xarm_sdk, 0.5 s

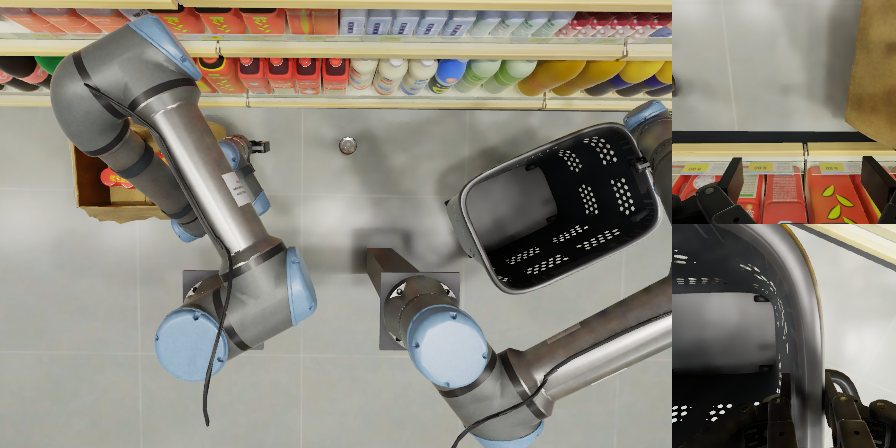R 341 -844 -682, 0 1 -100, 43 -90 -1, 24. L 378 228 -774, 21 1 -98, -2 100 0, 87. Camera 231 -10 503, -6 -2 -100, 1 -100 2
right.set_servo_cartesian([341.2, -843.9, -681.6, -179.6, -0.2, 25.2])
right.set_gripper_position(230)
left.set_servo_cartesian([378.3, 228.3, -774.5, 179.9, 11.9, -178.7])
left.set_gripper_position(846)

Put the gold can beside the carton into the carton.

right.set_servo_cartesian([359.7, -827.1, -677.5, -179.9, -0.2, 15.5])
right.set_gripper_position(0)
left.set_servo_cartesian([363.7, 67.2, -787.2, 180.0, 11.7, -178.7])
left.set_gripper_position(850)
